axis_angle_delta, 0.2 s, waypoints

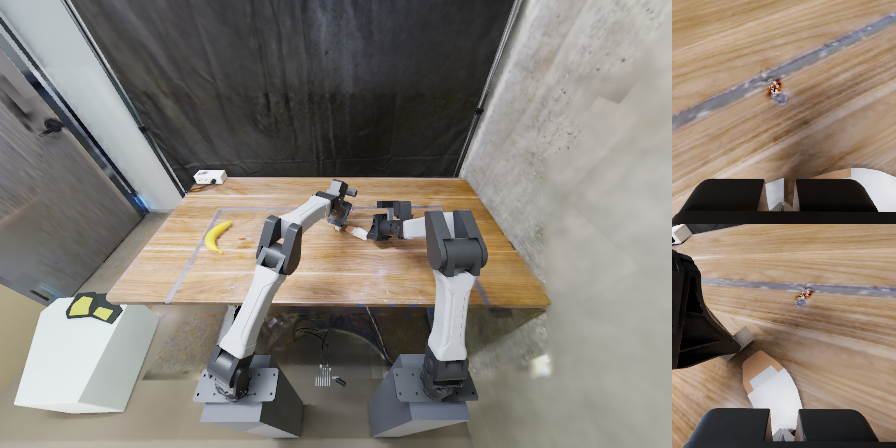R 496 -135 14, 61 56 -56, 44 -82 -35, 0. L 554 -22 17, 55 -29 -78, -46 -89 0, 0. Camera -120 0 700, 71 0 -70, 0 -100 0

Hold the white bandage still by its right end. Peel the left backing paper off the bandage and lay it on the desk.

right position: -0.5 -0.1 -0.9; rotation: -0.58 0.79 -0.21 1.8
left position: 0.1 -0.8 2.9; rotation: -0.61 -0.64 -0.47 3.5
